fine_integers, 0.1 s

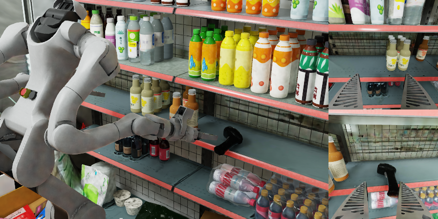R 397 -373 92, 91 -11 -39, -12 -99 1, 87. L 335 250 157, 93 -2 -37, -2 -100 1, 119. Camera -917 -1224 822, 72 59 -37, 64 -77 0
39705,-37260,9191,25589,-1523,16881,8711,33457,25050,15667,25897,-108,17485,11863

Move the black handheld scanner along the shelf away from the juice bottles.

41960,-40598,7464,25454,-2037,16784,8866,33457,25050,15667,25897,-108,17485,11863
